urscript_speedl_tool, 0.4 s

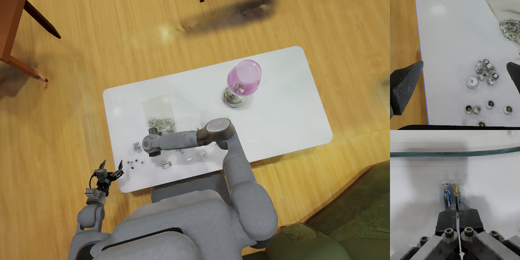R -208 1218 81, -1 100 1, 97 0 24, 6. L -443 1050 -3, 2 59 81, 100 -2 0, 88. Camera 1232, 0 99 15, 100 0 0

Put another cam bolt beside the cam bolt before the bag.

speedl(in_tool([0.001, 0.000, 0.002, 0.00, 0.00, 0.00]), a=5) # right
rq_move(248) # right
speedl(in_tool([0.000, 0.000, 0.000, 0.00, 0.00, 0.00]), a=5) # left
rq_move(0) # left
